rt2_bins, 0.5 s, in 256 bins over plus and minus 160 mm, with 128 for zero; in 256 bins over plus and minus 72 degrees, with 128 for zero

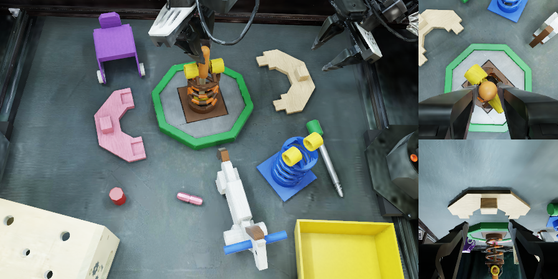R 257 -290 72, -15 62 -77, -97 -25 -1, 54. L 165 -22 183, -23 -44 -87, -88 47 -1, 19. Camera -261 -11 699, 44 -4 -90, 1 -100 5

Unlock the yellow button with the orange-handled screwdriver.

0 128 128 128 128 128 128 24 126 130 122 128 128 128 255
